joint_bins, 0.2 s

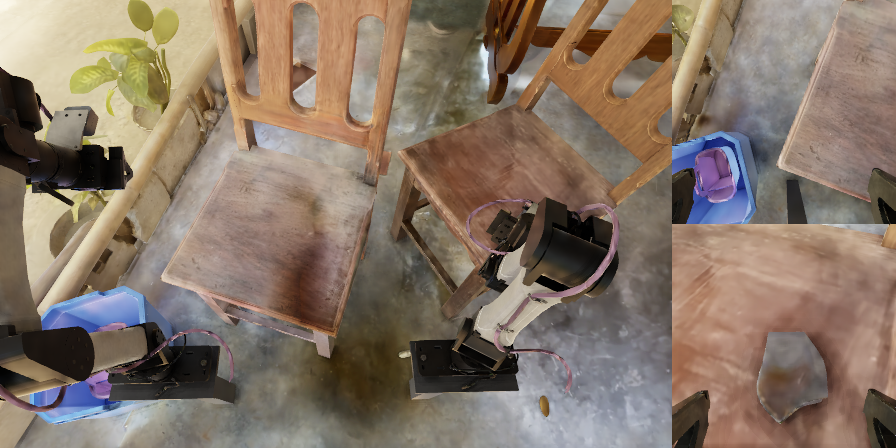R joints -29 100 12 61 7 3, 294 -498 549, 71 -54 -46, -61 -80 0, 81. L joints 13 73 91 -80 6 10, 270 355 815, 48 1 -88, 2 -100 0, 90. Camera -134 -44 1367, 47 -1 -88, -2 -100 0

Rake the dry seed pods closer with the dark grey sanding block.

122 150 133 144 122 126 227 128 128 128 128 128 128 255
